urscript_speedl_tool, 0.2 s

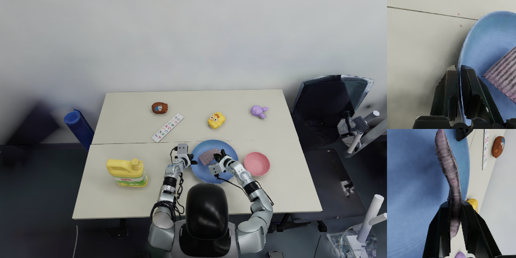R 121 1016 503, -45 62 64, -33 -78 53, 10. L -1 1068 531, 39 64 66, 91 -38 -17, 4. Camera 1098, 1 84 55, 100 -1 0

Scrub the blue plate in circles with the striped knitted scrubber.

speedl(in_tool([0.000, 0.000, 0.000, 0.00, 0.00, 0.00]), a=5) # right
rq_move(255) # right
speedl(in_tool([0.000, 0.000, 0.000, 0.00, 0.00, 0.00]), a=5) # left
rq_move(255) # left
